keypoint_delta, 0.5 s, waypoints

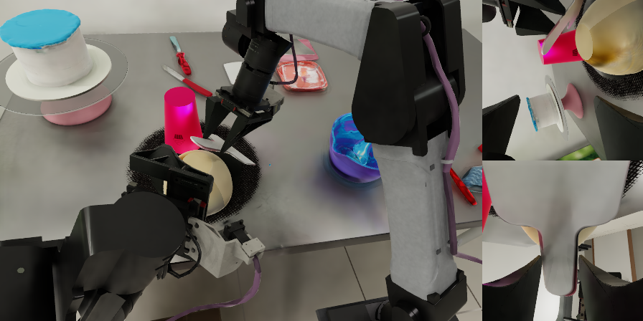R -13 392 350, -31 89 -34, 76 1 -66, 42. L -82 344 229, 29 38 88, -11 93 -36, 87. Camera 502, 6 79 61, 100 -8 0

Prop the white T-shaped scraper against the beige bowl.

R497504497515499485484498512 L500500500499504499501495501
